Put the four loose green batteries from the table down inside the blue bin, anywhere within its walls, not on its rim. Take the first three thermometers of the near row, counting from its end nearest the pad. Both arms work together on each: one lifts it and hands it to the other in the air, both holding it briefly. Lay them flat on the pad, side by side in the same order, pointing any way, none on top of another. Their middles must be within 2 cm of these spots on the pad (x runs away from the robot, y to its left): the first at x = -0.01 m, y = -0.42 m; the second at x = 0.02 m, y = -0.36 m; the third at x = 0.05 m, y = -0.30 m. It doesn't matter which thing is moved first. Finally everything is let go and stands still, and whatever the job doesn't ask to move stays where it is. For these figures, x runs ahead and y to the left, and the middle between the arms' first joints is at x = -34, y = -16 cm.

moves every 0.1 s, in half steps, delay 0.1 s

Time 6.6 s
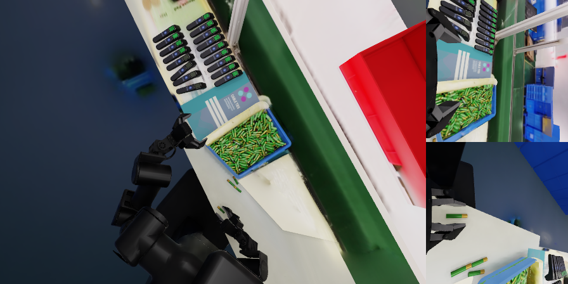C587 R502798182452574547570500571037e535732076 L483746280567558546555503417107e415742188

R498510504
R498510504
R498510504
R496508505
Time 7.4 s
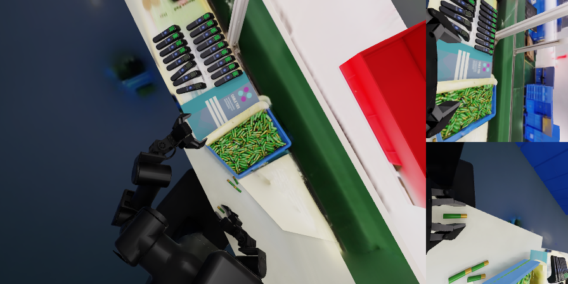C587 R501802183452574547570500571037e535733077 L483746280567558546555503417107e415742188

R502512499
R500500500
R500500500500500500500
hold
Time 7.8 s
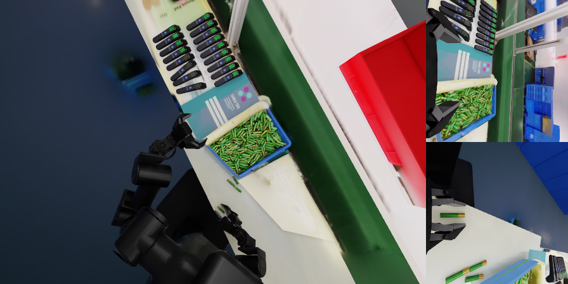C587 R501802184452573548570500571037e535733078 L483746280567558546555503417107e415742188

hold
R504502499500500500463
R504502499500500500463
R503502498499500498476
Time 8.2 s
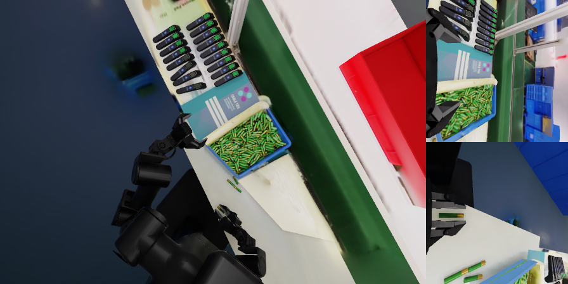C587 R500801185451573548570500572017e535733078 L483746280567558546555503417107e415742188

R502504496499500498491
R500504497500500500491
R500504497500500500491
R503478498
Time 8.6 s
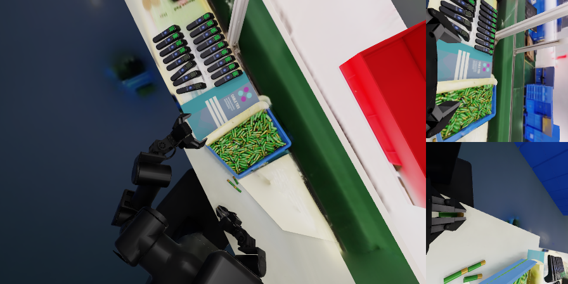C587 R500801185451573548570499572010e535733077 L483746280567558546555503417107e415742188

R503452498
R498416501
R496398501
R493432501
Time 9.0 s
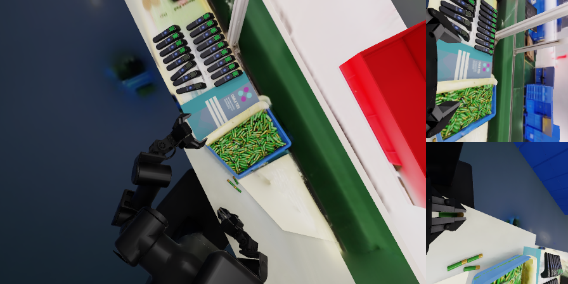C587 R502791184452574547570500571010e535732076 L483746280567558546555503417107e415742188

R491474502
R496498498
R496498498
R497498500
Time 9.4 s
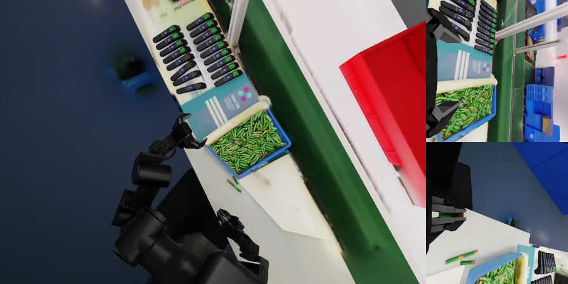C587 R501785184452573548570499571010e535732076 L483746280567558546555503417107e415742188

R497498500
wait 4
R502500516
R507500532
R514498555
R517498568
R519496574
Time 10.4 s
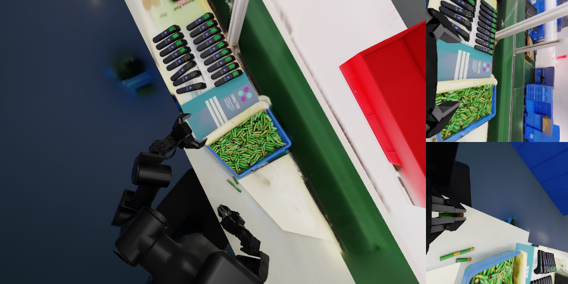C587 R502785191451573547570500572010e535736082 L483746280567558546555503417107e415742188

R519496574
R519496574
R518496575
R518496575
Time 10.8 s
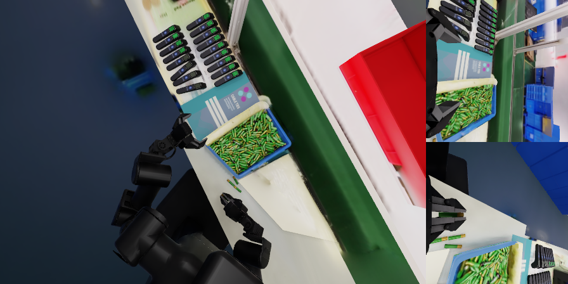C587 R506785204451573547570500572010e536742095 L483746280567558546555503417107e415742188

R518496572
R518496572
R518496572499502498491
R518496572e529504576
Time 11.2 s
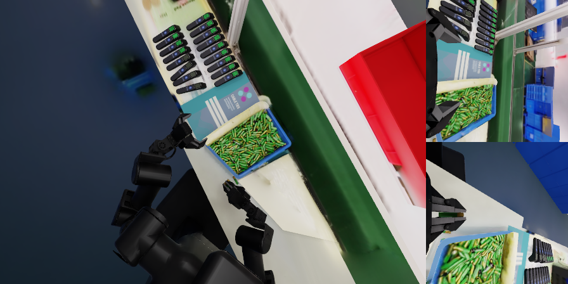C587 R509785217452574547570500571010e537745109 L483746280567558546555503417107e415742188

R516494573e535500574
R522496574
R519494574
R516494573
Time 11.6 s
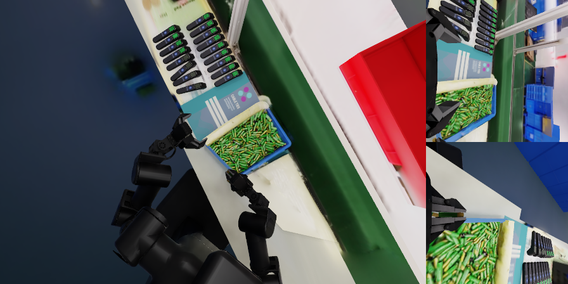C587 R512785231452574547570500571010e542745123 L483746280567558546555503417107e415742188

R518494572e527486570
R519498574e534482570
R524502573
R518510569
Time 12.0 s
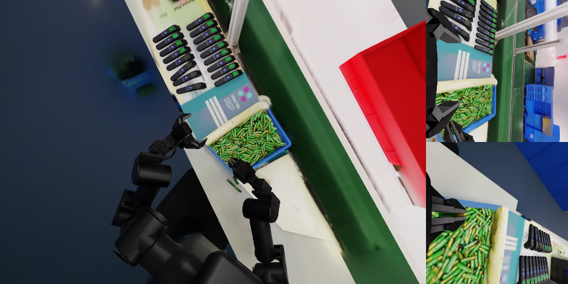C587 R515785244452574547570501571010e546743135 L483746280567558546555503417107e415742188

R517516568
R513518543e522480541
R506514518e527486519
R507512502499500496514
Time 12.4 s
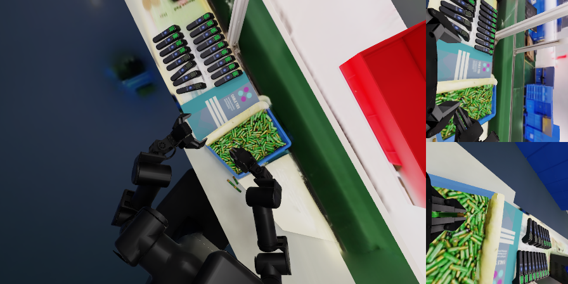C587 R517788254451573548571501571010e547740145 L483746280567558546555503417107e415742188

R504506502499500498513
R504488492500500497511
R504474479e535494486
R507470457501498494500e545496467
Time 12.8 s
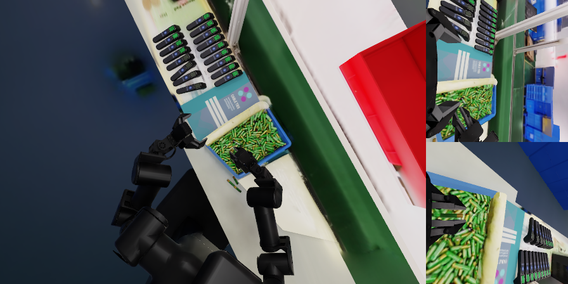C587 R518788253452574547571500571021e550739144 L483746280567558546555503417107e415742188

R517472444500496490500
R514482436501496492500
R510496429501496494500
R512504425498498494500
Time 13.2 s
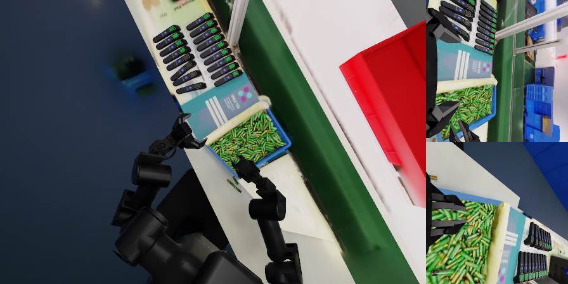C587 R520783242455576547569496572022e558739135 L483746280567558546555503417107e415742188

R512506425499498493500
R509508427499496493500
R511512426499498493500
R510514429499498493500
